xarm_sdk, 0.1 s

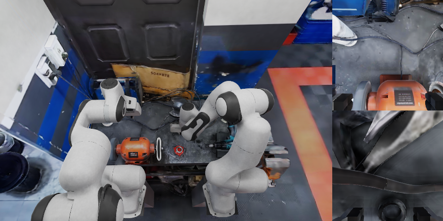R 346 -84 18, -16 0 -99, -2 -100 0, 52. L 322 267 319, -1 2 -100, 0 -100 -2, 78. Camera -143 24 1181, 50 1 -87, -1 -100 -2
right.set_servo_cartesian([345.6, -84.1, 18.2, -180.0, 9.1, -1.2])
right.set_gripper_position(570)
left.set_servo_cartesian([322.2, 266.7, 319.0, -179.0, 0.4, -0.1])
left.set_gripper_position(850)

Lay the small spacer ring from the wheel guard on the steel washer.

right.set_servo_cartesian([345.0, -86.3, 16.5, -179.9, 9.1, -1.2])
right.set_gripper_position(588)
